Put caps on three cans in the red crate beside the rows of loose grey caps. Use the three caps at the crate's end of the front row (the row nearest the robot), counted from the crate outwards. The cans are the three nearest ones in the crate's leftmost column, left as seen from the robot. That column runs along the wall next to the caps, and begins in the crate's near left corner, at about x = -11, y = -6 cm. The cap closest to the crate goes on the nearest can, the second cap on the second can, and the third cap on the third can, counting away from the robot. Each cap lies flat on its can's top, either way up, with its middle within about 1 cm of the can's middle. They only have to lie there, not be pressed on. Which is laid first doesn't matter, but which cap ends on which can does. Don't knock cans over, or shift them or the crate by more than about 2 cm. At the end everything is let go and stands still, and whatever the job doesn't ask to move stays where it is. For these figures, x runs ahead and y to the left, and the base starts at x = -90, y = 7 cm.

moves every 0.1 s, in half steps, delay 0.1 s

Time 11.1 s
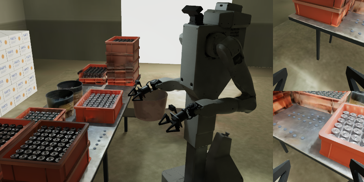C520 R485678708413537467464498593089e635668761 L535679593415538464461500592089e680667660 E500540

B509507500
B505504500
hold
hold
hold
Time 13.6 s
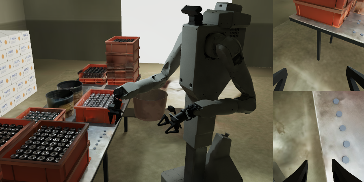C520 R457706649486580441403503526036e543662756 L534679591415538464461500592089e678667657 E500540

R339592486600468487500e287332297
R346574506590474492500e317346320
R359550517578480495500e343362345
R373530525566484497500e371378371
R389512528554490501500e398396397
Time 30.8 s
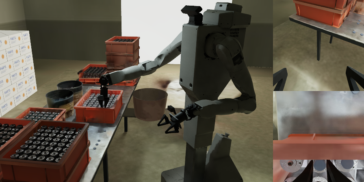C520 R435702708497596473401500513027e527643782 L534679591415538464461500592089e678667657 E500540

hold
R498496499
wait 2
R500480500
R500462500
R499442497500500500512
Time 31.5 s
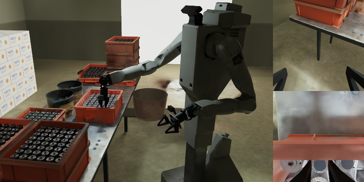C520 R436700707497596473401500512025e527642782 L534679591415538464461500592089e678667657 E500540

R492428499501502503512
R488436482501502503507
R489452463
R488478439504500502500e479506446
R498502417e481518425
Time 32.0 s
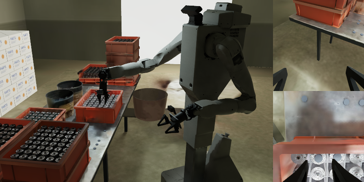C520 R433688703495597475401498513036e523640779 L534679591415538464461500592089e678667657 E500540

R511536394501500498500
R522558390502500496500
R527578397
R532586401503500497500
R531584415
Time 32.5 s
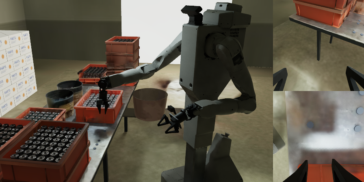C520 R437703679496597477401499512036e523647761 L534679591415538464461500592089e678667657 E500540

R529580430503500497500e525534419
R518568456e525528435
R513564473503500499500
R511550489
R504538500
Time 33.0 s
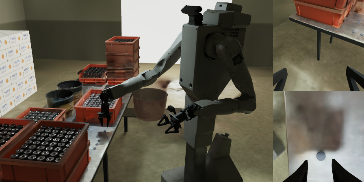C520 R442720667497598479401500512036e527653747 L534679591415538464461500592089e678667657 E500540

R500524504
R499514502
R501508503
R502504501e508504490
R502502501e508504492
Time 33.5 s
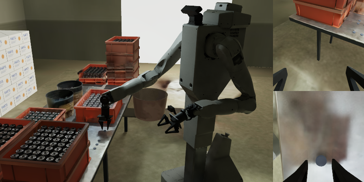C520 R441723668496598480401499512036e528654745 L534679591415538464461500592089e678667657 E500540

R504502500
R506504500
R506502502
R501500503
R499500502
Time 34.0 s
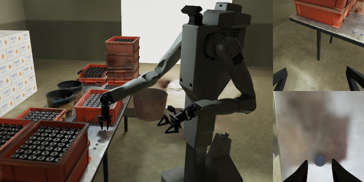C520 R441723668496598480401499512036e529655744 L534679591415538464461500592089e678667657 E500540

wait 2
R501496498
R501496498
hold
R500502500
R500508500
R501510498
R501508498
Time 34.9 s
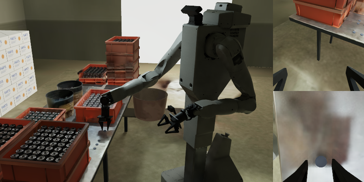C520 R441725669497598480401500512036e529655744 L534679591415538464461500592089e678667657 E500540

R500506500
R500504500
Re506504490
Re506504490
R503502497499500497474
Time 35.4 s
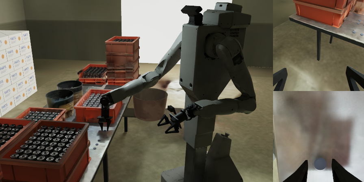C520 R440725669496598480401498513036e529655743 L534679591415538464461500592089e678667657 E500540

R505502498499500497474
R503500499500500500487
R500498500500500500494
R501500503500500500494
R499500502500500500494
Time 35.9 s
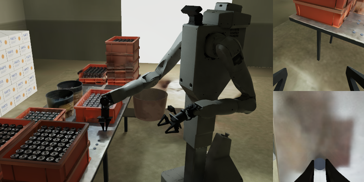C520 R441725668497598479401500513017e529655743 L534679591415538464461500592089e678667657 E500540

R502500501500500500504
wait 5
R500478500
R500458500
R499424513
R492402529
R488388566
R488388592e493480590
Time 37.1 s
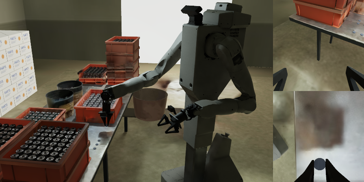C520 R444710671499598478401502511017e529654752 L534679591415538464461500592089e678667657 E500540

R489388610e500478600
R499398612498502504500
R509430610
R510456606497500501500
R507488594497500501500
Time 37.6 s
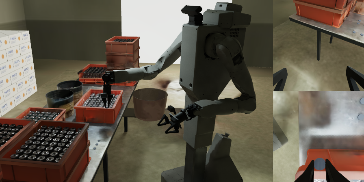C520 R443688696496597477401499512017e530650773 L534679591415538464461500592089e678667657 E500540

R513510579496500500500
R512536550
R513554527496500498500
R508550506
R505540498
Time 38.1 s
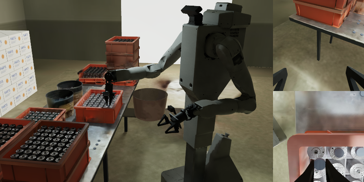C520 R445696709497596474401500513017e537651782 L534679591415538464461500592089e678667657 E500540

R500522496
R497512497
R496502498
R494496498
R496494498
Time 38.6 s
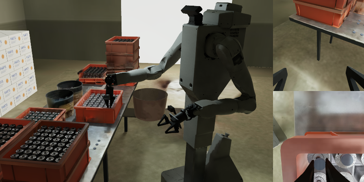C520 R446700708497596474401500512017e539653780 L534679591415538464461500592089e678667657 E500540

R497494497
R496492498
R496494498
R496494498
R496494498
R498494499
hold
R502500496
R503504493
R502508494
R502506496
R500504500500500500514
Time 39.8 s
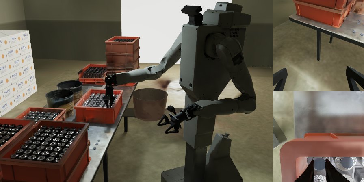C520 R445701707497596473401500513017e539653780 L534679591415538464461500592089e678667657 E500540

R499500502500500500508
hold
hold
hold
hold
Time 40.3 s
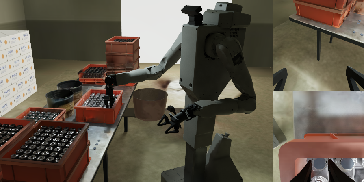C520 R445701707497596473401500513025e538652780 L534679591415538464461500592089e678667657 E500540

hold
R502482501
R500466500
R500440504500500500536
R497420512502500501536
R497416523502500501524
R506422526499498497505
R498448532
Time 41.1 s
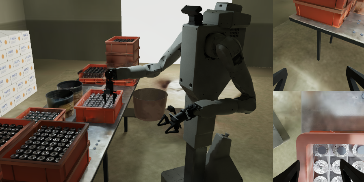C520 R446685709497596473401500511060e536648785 L534679591415538464461500592089e678667657 E500540

R500464530
R502482516
R506496507
R504500500
R504502500
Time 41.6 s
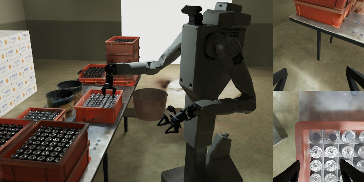C520 R445680714496596474401499512060e535645789 L534679591415538464461500592089e678667657 E500540

R504500500
hold
hold
hold
hold
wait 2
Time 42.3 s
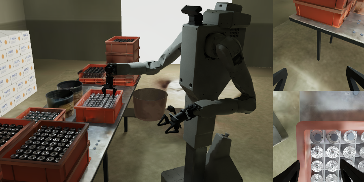C520 R445681714496596473401500512060e535645789 L534679591415538464461500592089e678667657 E500540

hold
hold
hold
hold
hold
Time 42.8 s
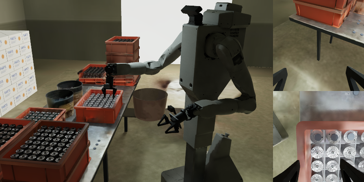C520 R446681714496596473401500512060e535645789 L534679591415538464461500592089e678667657 E500540

hold
hold
hold
hold
hold
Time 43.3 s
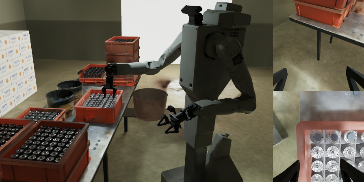C520 R446681714496596473401500512060e535645789 L534679591415538464461500592089e678667657 E500540

done
